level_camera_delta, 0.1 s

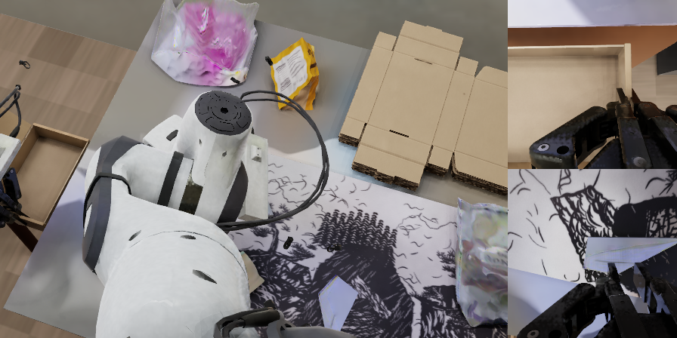R -122 909 360, -25 97 0, 1 0 -100, 22. L -423 988 387, 37 92 -13, -32 0 -95, 5. Camera 960, 0 90 44, 100 0 0

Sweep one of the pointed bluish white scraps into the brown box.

R507499499500501500500 L498497502501500501495
